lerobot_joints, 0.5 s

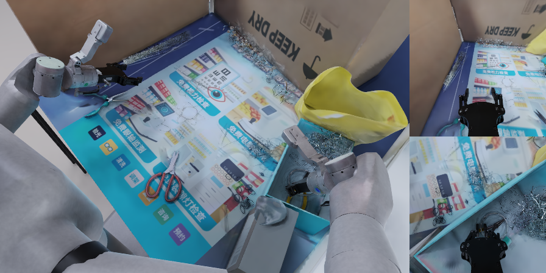R joints 78 63 -108 -74 44 21 45, 444 -378 30, 17 29 -94, 86 -51 0, 15. L joints 6 22 2 -126 -32 60 12, 464 204 142, 81 -16 -56, -19 -98 0, 70. Camera 46 -336 806, 44 28 -85, 54 -84 0
{"right_j1.pos": 78.4, "right_j2.pos": 63.1, "right_j3.pos": -108.2, "right_j4.pos": -74.5, "right_j5.pos": 43.5, "right_j6.pos": 21.2, "right_j7.pos": 45.3, "right_grip.pos": 21, "left_j1.pos": 6.5, "left_j2.pos": 21.9, "left_j3.pos": 2.3, "left_j4.pos": -125.8, "left_j5.pos": -32.3, "left_j6.pos": 59.9, "left_j7.pos": 12.4, "left_grip.pos": 100}

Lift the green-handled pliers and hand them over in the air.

{"right_j1.pos": 85.3, "right_j2.pos": 67.4, "right_j3.pos": -107.2, "right_j4.pos": -80.6, "right_j5.pos": 41.1, "right_j6.pos": 27.1, "right_j7.pos": 50.9, "right_grip.pos": 23, "left_j1.pos": -4.5, "left_j2.pos": 45.2, "left_j3.pos": 8.4, "left_j4.pos": -121.1, "left_j5.pos": -64.8, "left_j6.pos": 68.4, "left_j7.pos": 22.2, "left_grip.pos": 100}
